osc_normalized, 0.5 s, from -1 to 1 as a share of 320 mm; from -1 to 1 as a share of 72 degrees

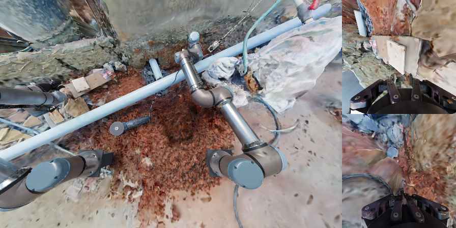R 982 -320 202, 30 -13 -94, 95 12 29, 1. L 603 813 311, 72 -8 -69, -48 66 -58, 50. Camera 136 -104 1029, 27 0 -96, 0 -100 0

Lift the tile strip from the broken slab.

[0.001, 0.001, -0.001, 0.000, 0.000, 0.000, 1.00, 0.000, 0.000, 0.000, 0.000, 0.000, 0.000, -0.14]
